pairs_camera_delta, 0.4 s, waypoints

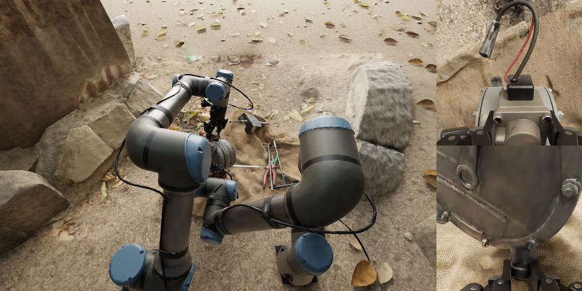R -26 167 1028, 24 5 97, 92 31 -24, 23. L -25 -48 1045, -18 82 55, 75 -25 61, 52. Camera 964, 0 -62 -79

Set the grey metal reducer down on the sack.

R: position x=+1 y=+3 z=+4 rotation rx=+0.1 ry=+0.1 rz=-0.1 grip=-23 | L: position x=+0 y=+3 z=+4 rotation rx=-0.1 ry=+0.0 rz=+0.0 grip=-41
